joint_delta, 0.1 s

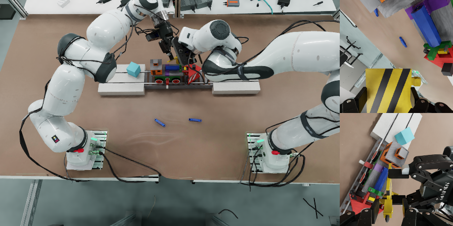R joints 25 -3 27 -130 -13 156 -56, 394 -25 320, 38 32 -87, 77 41 49, 42. L joints -49 46 27 -69 -67 70 -87, 400 5 286, -77 -41 -49, 63 -58 -51, 71. Camera -248 14 1157, 36 2 -93, 1 -100 -2

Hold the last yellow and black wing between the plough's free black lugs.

R500492500494501497500499 L500500500500500500500459
